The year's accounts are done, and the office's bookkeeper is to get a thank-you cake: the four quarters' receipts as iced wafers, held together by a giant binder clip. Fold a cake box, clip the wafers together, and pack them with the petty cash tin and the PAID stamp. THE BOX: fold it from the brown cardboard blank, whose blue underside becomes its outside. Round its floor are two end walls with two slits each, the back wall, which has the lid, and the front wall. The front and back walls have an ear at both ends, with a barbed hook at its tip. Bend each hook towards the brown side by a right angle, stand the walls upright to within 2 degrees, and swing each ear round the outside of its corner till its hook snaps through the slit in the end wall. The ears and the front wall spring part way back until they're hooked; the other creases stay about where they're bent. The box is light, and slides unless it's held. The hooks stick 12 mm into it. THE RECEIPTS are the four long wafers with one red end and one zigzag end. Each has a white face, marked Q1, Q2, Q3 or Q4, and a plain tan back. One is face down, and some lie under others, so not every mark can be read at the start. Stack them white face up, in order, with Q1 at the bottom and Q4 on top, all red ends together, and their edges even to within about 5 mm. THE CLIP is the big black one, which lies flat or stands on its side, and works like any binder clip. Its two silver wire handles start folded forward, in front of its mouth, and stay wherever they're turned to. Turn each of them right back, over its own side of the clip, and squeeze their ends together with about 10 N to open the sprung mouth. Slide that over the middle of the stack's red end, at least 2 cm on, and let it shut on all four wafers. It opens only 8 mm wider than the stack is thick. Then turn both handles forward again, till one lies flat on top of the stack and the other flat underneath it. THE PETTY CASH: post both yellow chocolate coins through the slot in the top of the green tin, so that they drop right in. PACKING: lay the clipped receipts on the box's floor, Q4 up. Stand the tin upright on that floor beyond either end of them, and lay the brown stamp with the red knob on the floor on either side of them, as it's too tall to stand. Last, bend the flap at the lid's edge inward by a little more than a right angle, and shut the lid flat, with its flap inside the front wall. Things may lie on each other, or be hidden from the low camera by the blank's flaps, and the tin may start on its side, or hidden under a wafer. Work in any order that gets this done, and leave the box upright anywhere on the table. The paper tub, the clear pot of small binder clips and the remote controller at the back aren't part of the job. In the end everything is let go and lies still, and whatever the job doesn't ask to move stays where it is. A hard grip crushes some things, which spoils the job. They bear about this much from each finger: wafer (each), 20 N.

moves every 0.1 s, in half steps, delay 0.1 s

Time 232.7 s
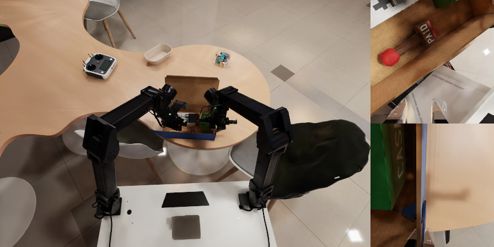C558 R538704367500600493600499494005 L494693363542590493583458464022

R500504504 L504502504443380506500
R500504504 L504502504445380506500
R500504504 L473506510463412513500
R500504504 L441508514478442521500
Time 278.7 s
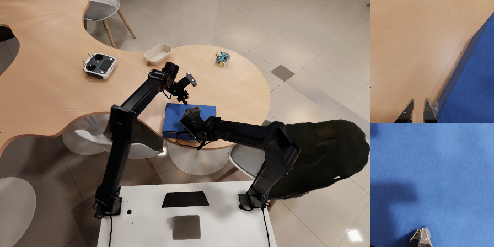C558 R511699368491582556599499517000 L505697411553581523542499409002

R478480470504500500500 L514544507
R471482464510502503500 L504514506
R467488464514502505500 L498498506
R472496470514504505500 L496498506
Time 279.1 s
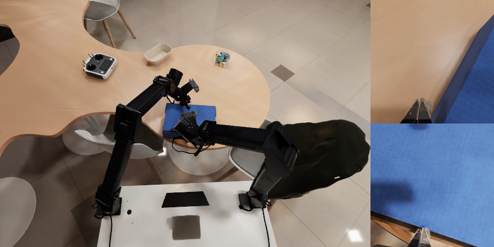C558 R506699360491582557598498519000 L507702411553582523542498409000

R482510493514504505500 L496498504
R491520507512504505500 L496498504
R497520516512504503500 L498498502
R495502516510504505500
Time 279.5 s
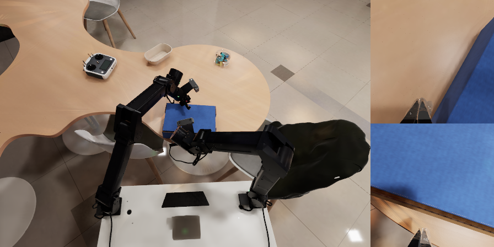C558 R504705358490579560598498518000 L507703412552582524543499410000

R497490520508504503500 L499496492
R498486522508502503500 L499496484
R498486524508502503500 L501496482
R497484520506502502500 L503500486
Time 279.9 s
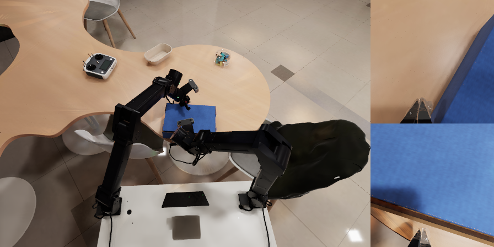C558 R504705360490578561599499517000 L506702411552582525544500410000

R499486518 L501502484
R497484518 L501504480
R497486520 L502504476
R496484522506500502500 L502508474
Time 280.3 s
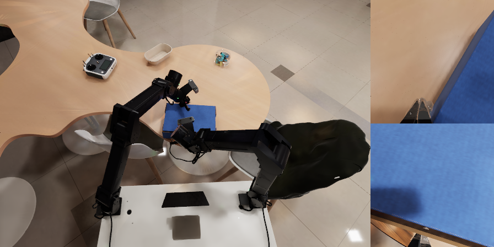C558 R504706362490579560598499518000 L506701410552581527544502410000

R499482520508502503500 L502510478494502502500
R499480520510504503500 L501512480494502502500
R499480520510504505500 L501512482492502501500
R499480520510504505500 L501512482492502501500
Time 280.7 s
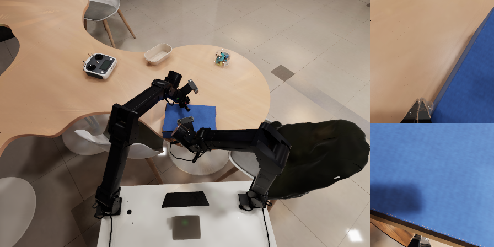C558 R504706362490580560598498519000 L506700409552580528545503411000

R499480520510504505500 L501512482492502501500
R499480518510504503500 L501514480492504501500
R501482516508506503500 L501514480492504501500
R501484516508506503500 L503514482492504501500
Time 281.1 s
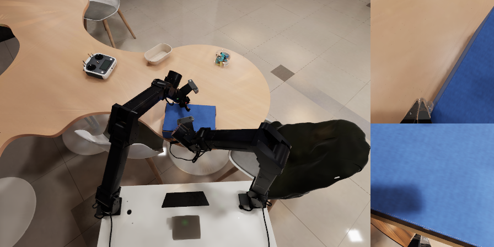C558 R504706362489579560598499519000 L506700409552580529545503411000

R501484514508504503500 L503512484492502501500
R501484514508504501500 L503512484492502501500
R501486512506504500500 L503512486494502502500
R501490510506504500500 L503512486494502502500
R503494508 L503512486494502502500
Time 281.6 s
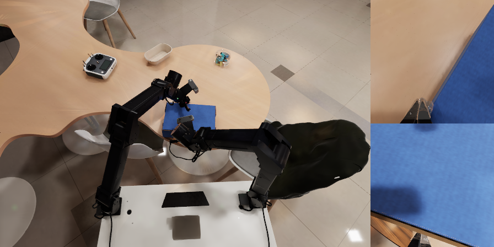C558 R504705363489578561598499518000 L506700409552580529545503411000

R504496506 L501512486494502502500
R504496506 L501512486494502502500
R504496504 L501512486494502502500
R504496504 L501512486494502502500
R504496506 L501512486494502502500
R504496504 L501512486494502502500
R504498504 L501512486494502502500
R504498504 L501514486494502502500
R502498504 L501512486492502501500
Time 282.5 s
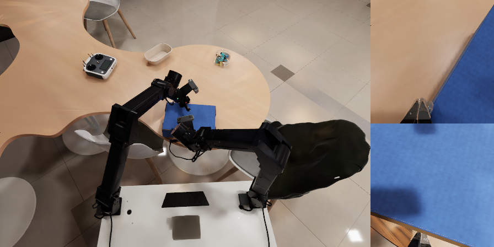C558 R504704363489578562598499518000 L506700409552580529545503411000

R502498504 L501512486492502501500
R504498504 L501512486494502502500
R504500504 L501514488494502502500
R504500504 L501514488494502502500
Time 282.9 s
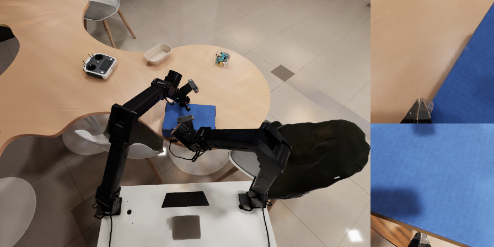C558 R503704363489578562598499518000 L506699409552580529545503411000

R504498502 L501514488494502502500
R504500502 L501514488494502502500
R502500500 L501512492494502502500
R502502498 L500512498494502502500
R500502494 L500510502494502502500
R501506490 L500508506
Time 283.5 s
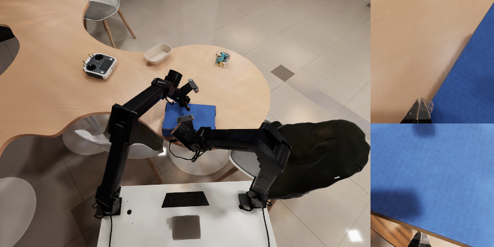C558 R503703364489576564598499517000 L506699409552581527544502410000

R500510474 L501508520
R499512460 L501508536
R501478460492496497521 L490466527
R499450460484492497521 L477420518506496502500
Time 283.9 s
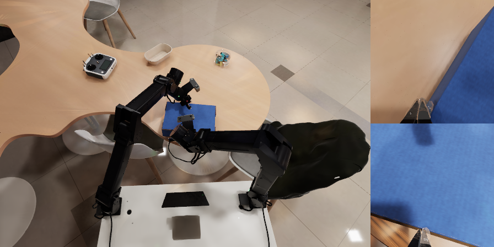C558 R504698365492571570599500512006 L507700410552583520542495409000

R511452457478488494535 L453412507510496501513
R525474454476486492523 L439422506516496497513
R533494452475486490512 L433436507518496497509
R539506453476484492522 L427444513520494497526
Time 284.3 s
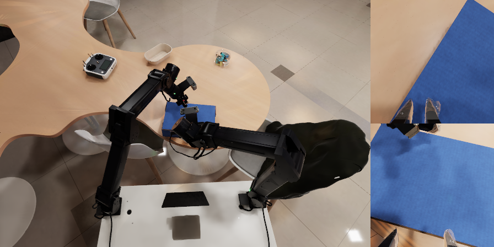C558 R509683365492569572600501510041 L499691403551585516542492409012

R547516453476484492522 L429450511520496495525
R552526452474484492513 L431452509522496496514
R554532452474482494523 L431452509522496496527
R554534452474482494521 L427452509522496498526
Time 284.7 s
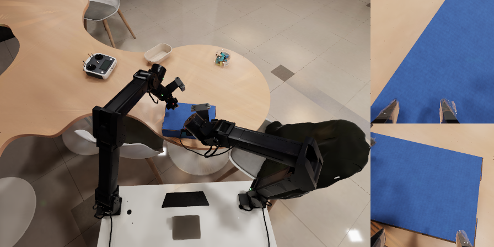C558 R521678364493569572600500509071 L487687396552584516542491410049

R549534453474482494512 L427454509522498498514
R547534453474480494506 L427456507522498500527
R545534453474480496505 L429460505520498499526
R537536455474480496500 L433462507520496499514
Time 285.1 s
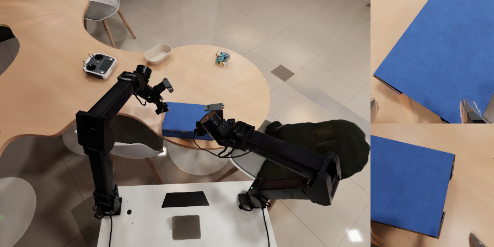C558 R534676363494569572600499508086 L475683391553583517542492410086

R519540457474480496500 L449466516518496501500
R511540457474480498500 L470472526518498501500
R509540457474480498500 L486478531518498501500
R507538458474480498500 L489476535520498501500
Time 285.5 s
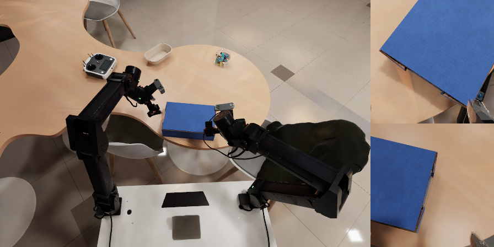C558 R542675362495569572600498508086 L469682389553583517543491410087

R501542460474480500500 L489476535520496501500
R495542460474480500500 L489476535520496501500
R491542459474480500500 L489478535520496501500
R491542461474480500500 L490482529516496501500
